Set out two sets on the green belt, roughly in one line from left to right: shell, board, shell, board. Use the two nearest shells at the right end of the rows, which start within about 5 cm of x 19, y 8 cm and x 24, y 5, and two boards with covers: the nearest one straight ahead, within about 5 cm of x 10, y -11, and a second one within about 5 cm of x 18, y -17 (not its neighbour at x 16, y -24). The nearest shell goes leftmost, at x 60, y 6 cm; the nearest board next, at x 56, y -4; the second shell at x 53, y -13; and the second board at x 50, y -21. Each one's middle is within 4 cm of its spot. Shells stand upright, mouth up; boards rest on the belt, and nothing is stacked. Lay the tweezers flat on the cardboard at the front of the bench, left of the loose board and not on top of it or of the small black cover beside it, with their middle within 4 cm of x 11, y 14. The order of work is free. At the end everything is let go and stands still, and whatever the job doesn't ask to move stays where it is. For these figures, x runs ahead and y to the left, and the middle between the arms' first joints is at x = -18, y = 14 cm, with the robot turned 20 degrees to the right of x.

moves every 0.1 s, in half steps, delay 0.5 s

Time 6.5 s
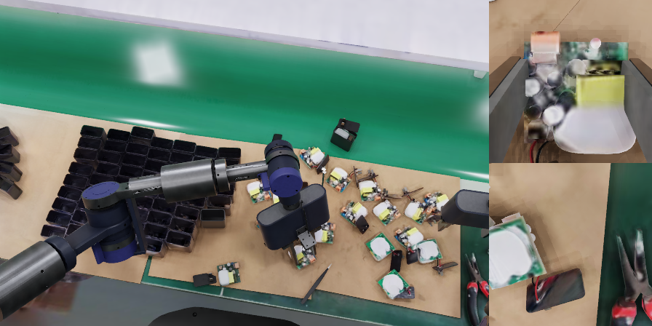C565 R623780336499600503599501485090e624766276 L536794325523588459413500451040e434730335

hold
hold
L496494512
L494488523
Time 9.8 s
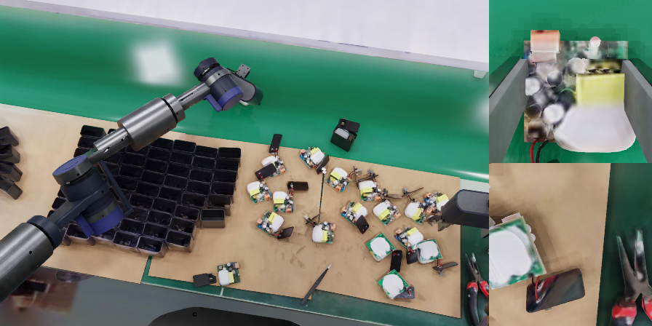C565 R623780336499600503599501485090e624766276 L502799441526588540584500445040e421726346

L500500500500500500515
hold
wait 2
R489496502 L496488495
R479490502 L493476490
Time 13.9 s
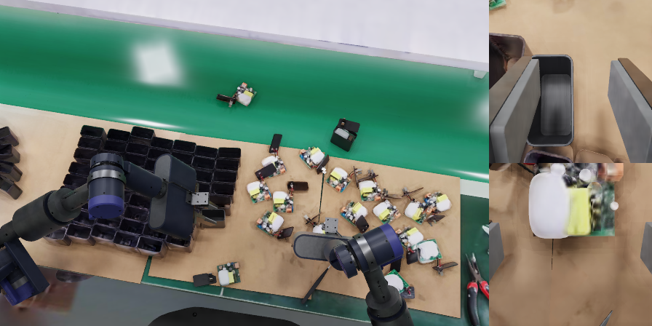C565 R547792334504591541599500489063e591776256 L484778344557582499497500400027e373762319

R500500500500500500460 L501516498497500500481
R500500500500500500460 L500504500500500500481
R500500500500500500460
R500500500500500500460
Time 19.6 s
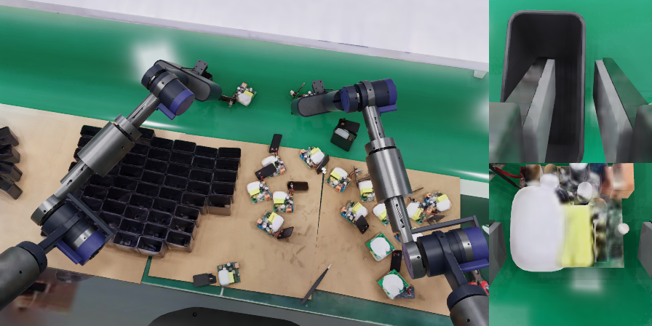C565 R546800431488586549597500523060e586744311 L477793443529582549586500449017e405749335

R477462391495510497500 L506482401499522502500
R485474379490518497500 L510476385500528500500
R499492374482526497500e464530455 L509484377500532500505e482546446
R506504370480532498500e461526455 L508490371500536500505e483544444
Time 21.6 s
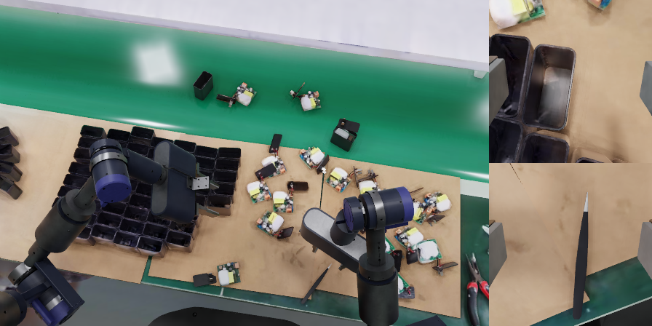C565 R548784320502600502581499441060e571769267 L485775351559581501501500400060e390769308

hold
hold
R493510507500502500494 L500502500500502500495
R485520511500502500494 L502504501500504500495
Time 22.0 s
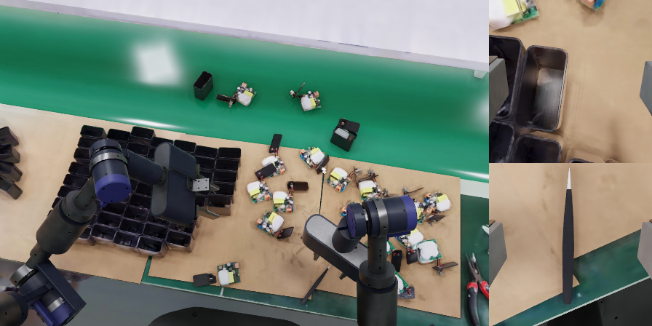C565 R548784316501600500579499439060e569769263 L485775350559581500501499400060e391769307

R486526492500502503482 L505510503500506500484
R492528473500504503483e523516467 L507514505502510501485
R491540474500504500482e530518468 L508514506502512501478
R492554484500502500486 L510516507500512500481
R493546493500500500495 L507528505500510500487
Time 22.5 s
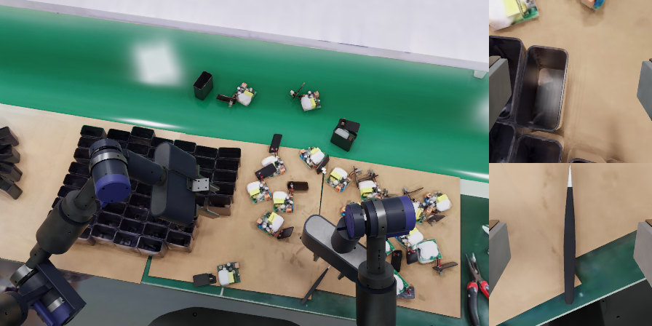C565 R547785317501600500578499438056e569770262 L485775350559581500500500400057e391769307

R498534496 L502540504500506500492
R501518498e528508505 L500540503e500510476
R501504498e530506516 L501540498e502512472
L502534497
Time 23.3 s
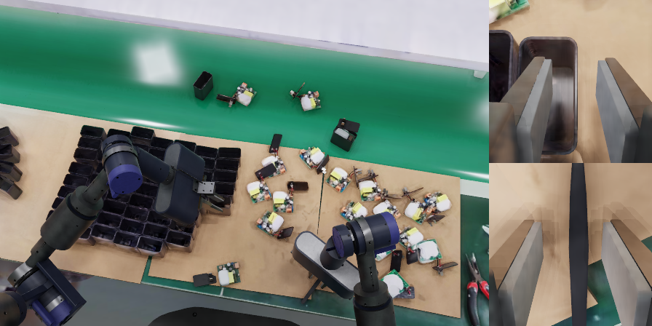C565 R543799312499600500577501436027e575774252 L487785352558581494488501401020e390769307

hold
hold
L500490500
L500480500
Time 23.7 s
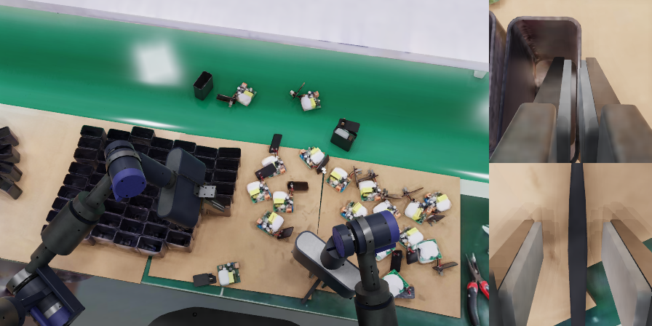C565 R544799312499600500577501436027e576774253 L488790352559581494488501401003e389770304

L500456500
Re516502512 L500434500
Re520502514 L502426501
L502428501e538482529
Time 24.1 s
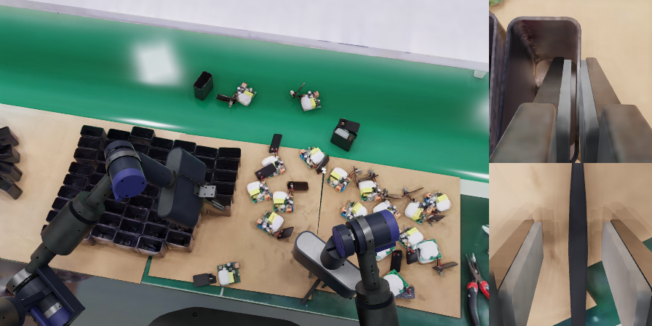C565 R544798312499600500577501436027e577774254 L487790352559581494488501401003e390770305

L502450501e531488519
L502470501
L500486500
Re513500509 L502496501
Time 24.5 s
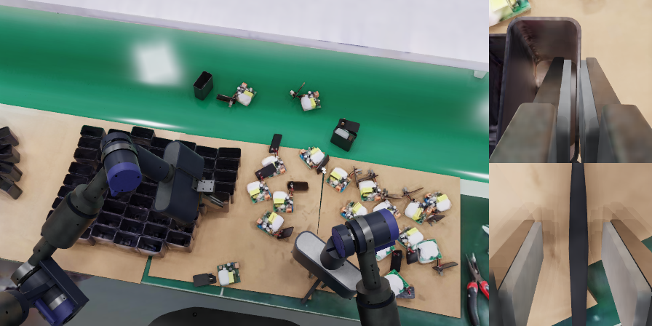C565 R543798312499600500577501436027e578774254 L487780352558581493489500401003e392768309

Re511500508
hold
hold
R500502500
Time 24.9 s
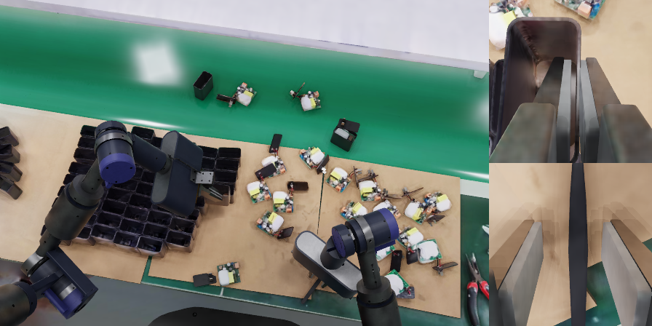C565 R544798312500600501577501436027e579774255 L487771352558581494489500401003e397766313

R500504500
R500506500
R500506500
R500504500
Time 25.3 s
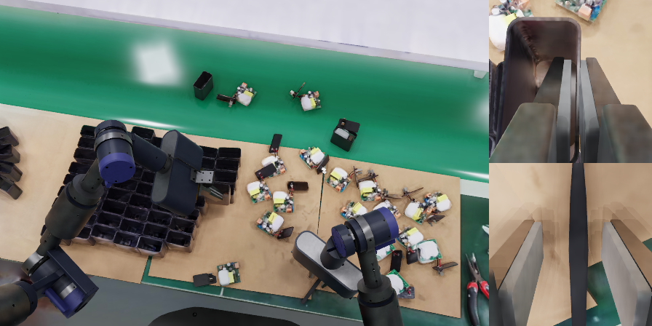C565 R544799312500600500577501436027e580774256 L487771352558581494489500401003e397766313

R500504500e514502508
Re517502510
R500500500
hold
R500500500
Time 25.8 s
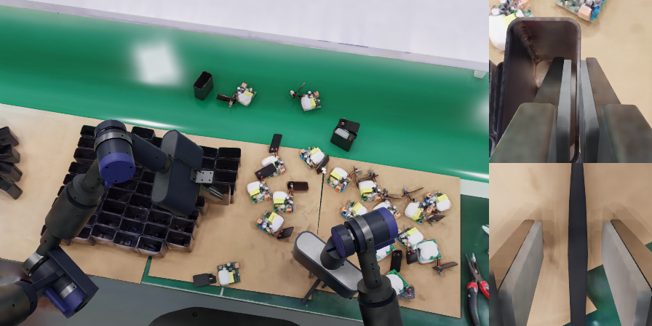C565 R544799312500600500577500436027e581774256 L487771352558581494489500401003e397766313

R503498500
R501496498
hold
hold
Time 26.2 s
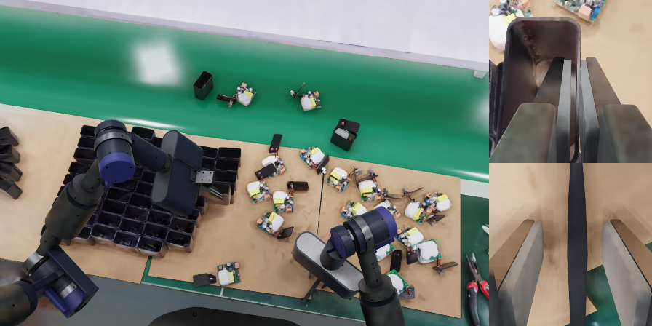C565 R544800312500600500577500436026e583775257 L487771352558581494489500401003e397766313

hold
R502498501500500500473 L505496511
R500498500500500500473 L509492521
R500500500500500500492 L521492547500488500498
L531492571500478500498
L539496591500464500498
L546498608500452500498
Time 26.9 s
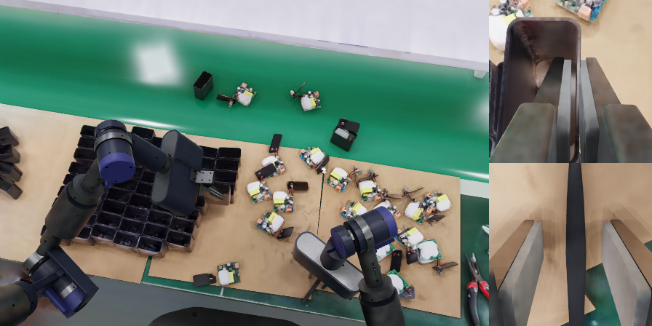C565 R544799312500600500577500436017e583775257 L487770353558581494489500401003e398765314

L547498610501450498498
Re510500510 L547498610501450498498
R500490500e508498516 L549500611500450500498
R502482501 L547500610500450500498e541458536
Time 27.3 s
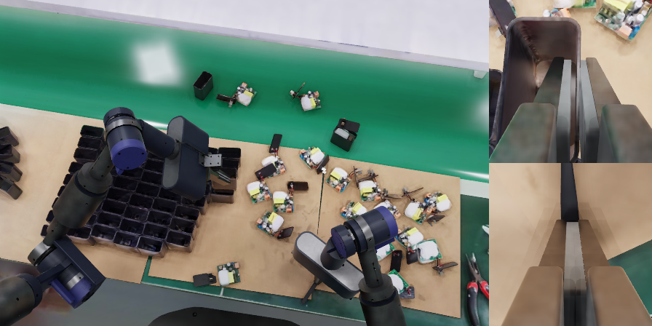C565 R544799312500600500577500436000e583774257 L493769364558581500501500400003e402762318

R497466505 L547510610502454501498e534454541
R493452510 L549520608502460501498
R485460521 L544534604502468501498
R479474529 L544546600500474500498
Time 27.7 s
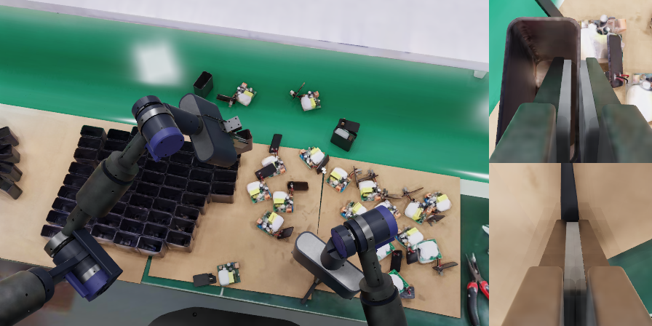C565 R544799312500600500577500436000e584774258 L502769389554581522539499408003e411757321

R488488516 L537554590500480500498e531444536
R497496505 L537554580503486500498e529440535
Re514500512 L524554556502492501498
Re515500513 L513552536500496500498
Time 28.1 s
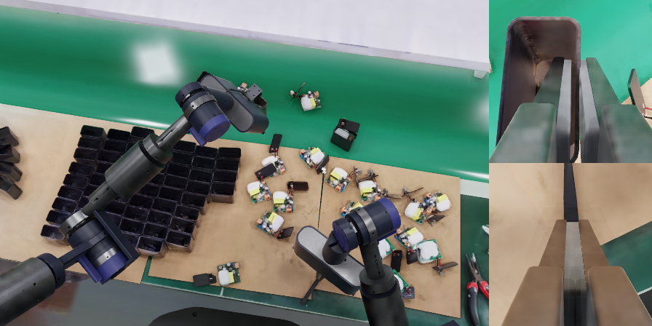C565 R544792314500600500577500436000e582773264 L513773412544581539567500426003e421748329

L508538516
L505522503
L498514499
Le494496505
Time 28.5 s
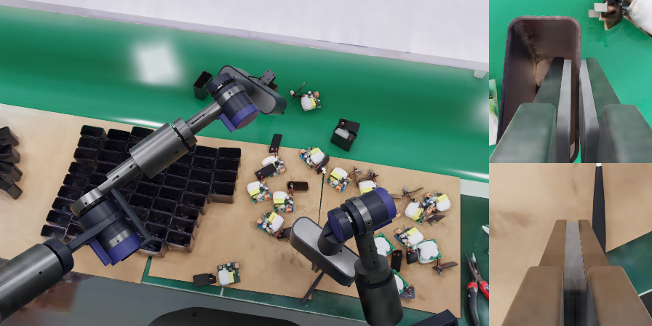C565 R541789317500600500577501436000e580771268 L520786430537581545577500436003e428737335

hold
hold
hold
hold
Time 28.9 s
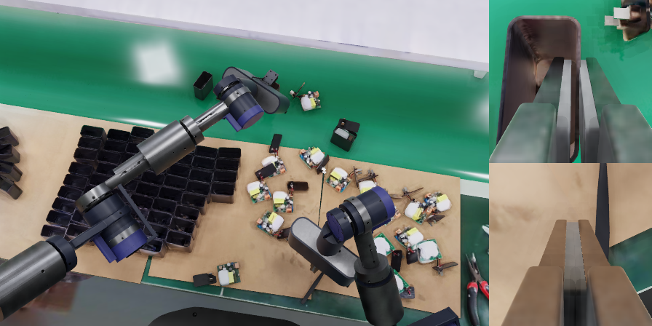C565 R541789316499600500577501436000e580771269 L522792434537580546578500437003e431734336

R497502505500500500514 L500500500500500500515
R493504510500500500507 L500500500500500500515
R503510495500500500509 L500500500500500500505
R515514479500500500510
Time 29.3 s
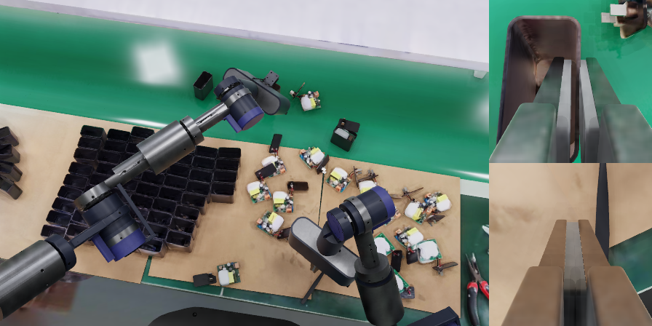C565 R541789316499600501577501436000e581771269 L522792434537580546578500437003e430734336

R517528473498500499512
R516538474498500499509 Le489494512
R510534485 L500488500e487490515
R503528495 L497476500
R501516498 L497452498
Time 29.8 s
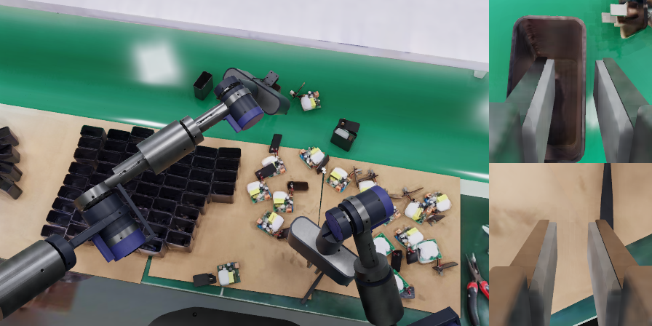C565 R541790316500600500577501436016e581771268 L522792434537580546578500437017e430734336

R500504500 L495434497
L471442489504500498513
Re510500507 L447456477508502496513
Re513500506 L421464466510504493523e394568491
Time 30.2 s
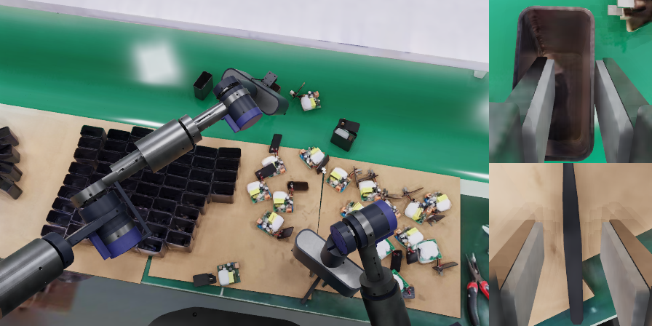C565 R544797312500600500577500436026e585774262 L521792433537581546578500437017e428733338

L400466458511504491519e379574481
L399462453511506491524
L394470452510506493519
L409470455509506491519
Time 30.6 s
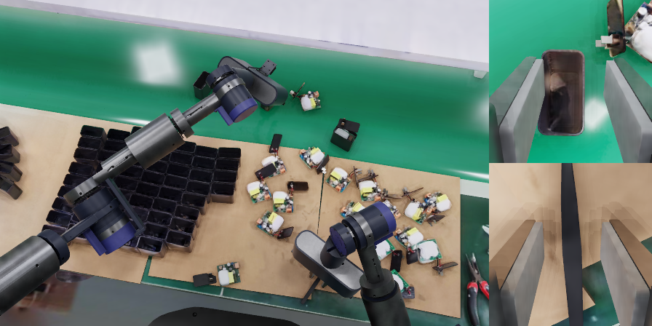C565 R544798312500600500577500436026e586774261 L518777432539579548577500436029e422736339

L423478460507504493514
L450488470505504496508e452526471
L477494477e477516481
L496502482
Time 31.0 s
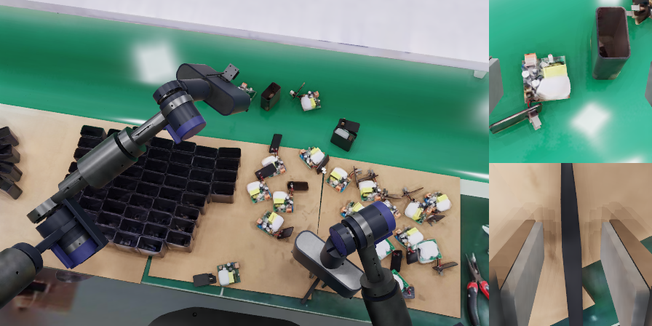C565 R544798312500600500577500436026e587774261 L497768425545571553576501435067e400750334

L506504487
L510506490
L510506490
L510506490
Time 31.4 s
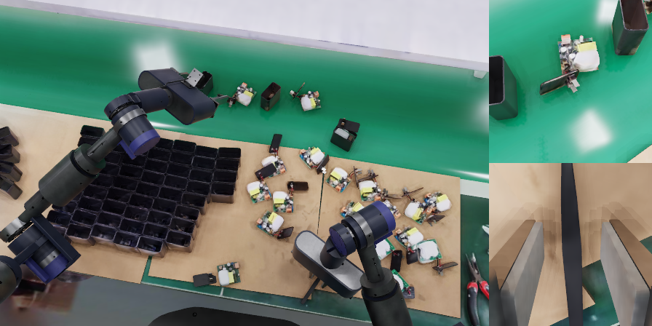C565 R544798312500600500577500436026e587774262 L482762419549566557575501434087e386757328

L511506488
L507504493
L504502498
hold
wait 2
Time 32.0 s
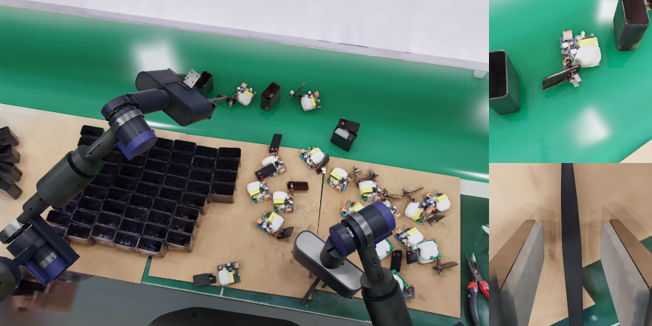C565 R544798312500600500577500436026e587774262 L481762419549566557574501433088e385757328

R500502500
R500504500
R500506500
R501506498
R501504498
R500504500
R500506500
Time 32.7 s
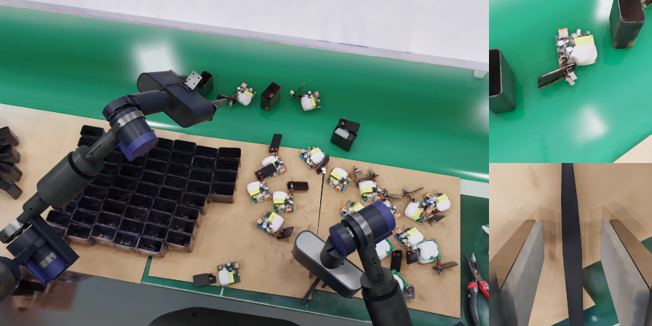C565 R544798312500600500577500436026e587774262 L481763418550566556574501433088e385757328

R500506500
R500500500
R500500500
R500500500
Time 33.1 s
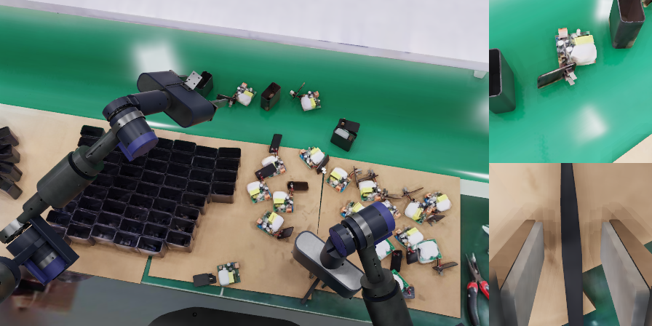C565 R544799312500600500577500436026e587774261 L481763418550566556574501433088e385757328

R500498500
R501496498
hold
R500500500500500500474
R500500500500500500474
R500500500500500500492
R500500500500500500495
R500500500500500500495
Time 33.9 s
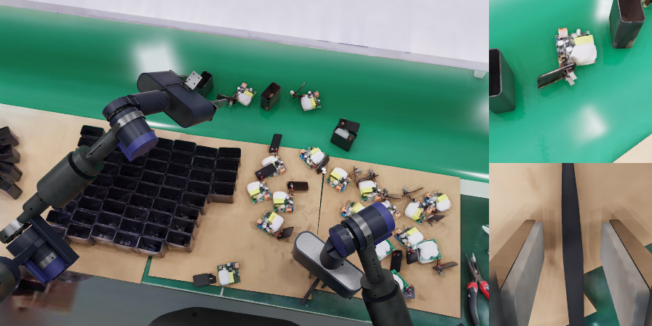C565 R544800312500600500577500436026e588774261 L481763418550566556574501433088e385757328

R500500500500500500495
hold
hold
hold
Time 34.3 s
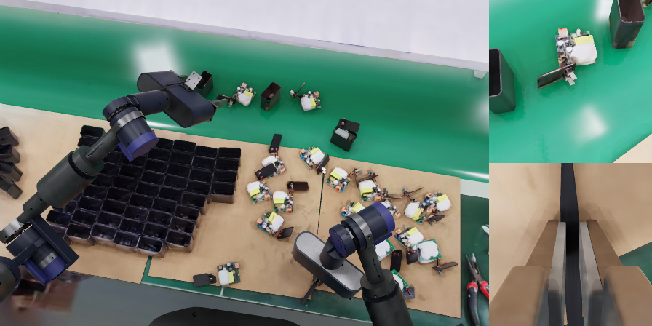C565 R544800312500600500577500436006e587774261 L481763418550566556574501433088e385757328

hold
R500488500
R500476500
R470452525
R440434550
R432450537502480501495
R432472516502460501495
R447482495500442500495
R457482482500430500495
R456484483500428500495
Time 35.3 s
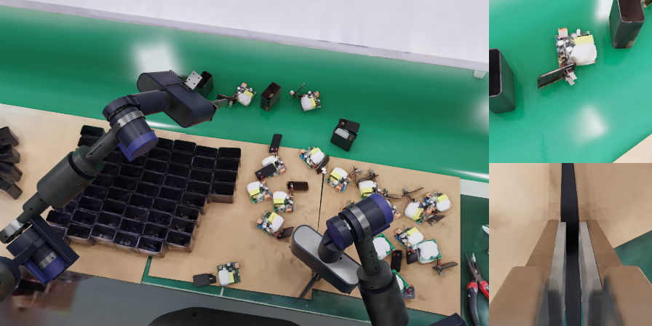C565 R541793315501600499577499436006e584772267 L481763418550566556574501433088e385757328

R453486486500426500495
R445490498502424501495e497472552
R438498508502426501495e493466554
R435500508501426498495
